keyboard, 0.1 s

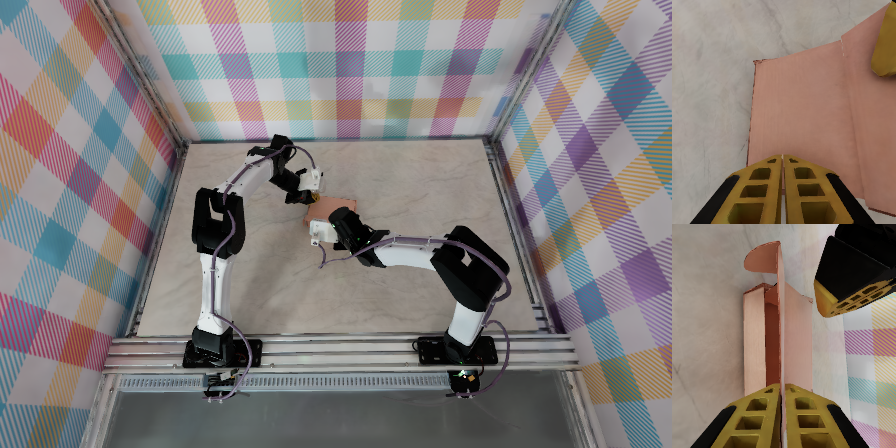R -9 870 510, -32 61 72, 9 -74 67, 1. L -74 873 599, 65 76 -1, -13 11 -99, 0. Camera 963, -1 86 50, 100 1 0

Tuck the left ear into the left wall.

R> f1 x1 L> d2 f1
